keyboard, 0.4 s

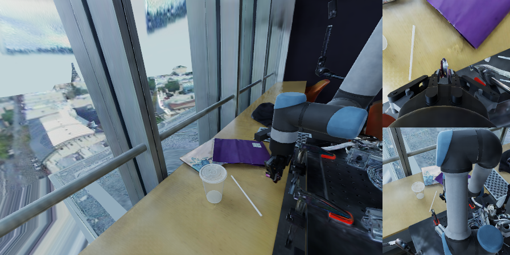R 285 413 429, 0 100 0, 89 0 46, 26. Camera 481, -4 40 92, 99 10 0

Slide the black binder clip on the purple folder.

> a20 f8 w3 x26
